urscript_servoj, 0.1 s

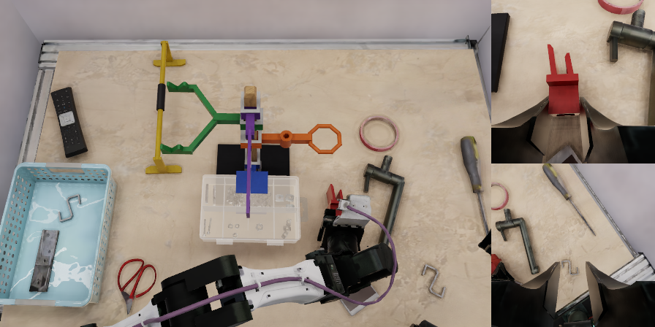R joints -28 45 64 -60 3 3, 179 -409 259, 63 -41 -67, -55 -84 0, 34. L joints -74 139 97 -3 -61 -41, 285 -179 33, 93 -8 -35, -9 -100 -2, 31. Camera -7 1 983, 40 2 -92, 0 -100 -2
servoj([-0.4942, 0.7829, 1.1102, -1.0491, 0.0507, 0.0576]) # right
rq_move(157) # right
servoj([-1.2854, 2.4251, 1.6890, -0.0587, -1.0712, -0.7084]) # left
rq_move(165) # left

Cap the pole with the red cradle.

servoj([-0.4837, 0.7741, 1.1051, -1.0371, 0.0349, 0.0999]) # right
rq_move(42) # right
servoj([-1.2855, 2.4097, 1.6899, -0.0691, -1.0712, -0.7088]) # left
rq_move(255) # left
